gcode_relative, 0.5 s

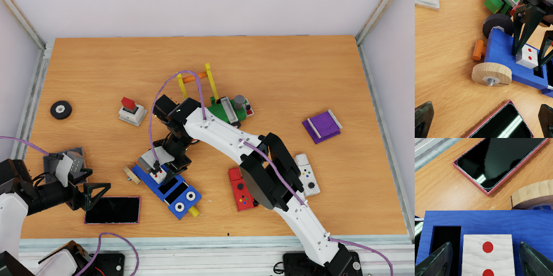R 240 126 55, -51 50 -70, 71 71 -2, 55. L 214 280 102, 47 -67 -57, -55 -73 41, 88. Camera 0 -3 863, 40 -1 -92, -1 -100 1

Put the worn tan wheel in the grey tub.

T1 G91 G1 X0.0 Y1.3 Z-2.2 A0.1 B0.2 C-0.1 S20.5
T2 G91 G1 X0.0 Y0.0 Z0.0 A0.0 B0.0 C0.0 S87.8
